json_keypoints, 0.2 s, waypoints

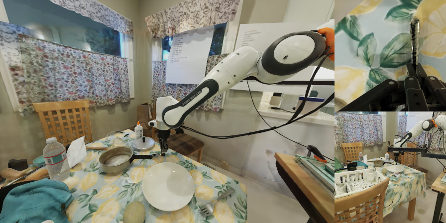R 728 -66 21, -2 3 -100, -64 77 3, 6. Camera 497 429 434, 38 -89 -26, -91 -41 4
{"arm": {"points": [730.0, -68.7, 141.4, 736.5, -75.6, 21.1, 719.7, -55.6, 21.8]}}

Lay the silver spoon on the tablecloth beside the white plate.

{"arm": {"points": [734.6, -67.1, 135.2, 740.9, -74.3, 15.2, 728.0, -59.0, 15.3]}}
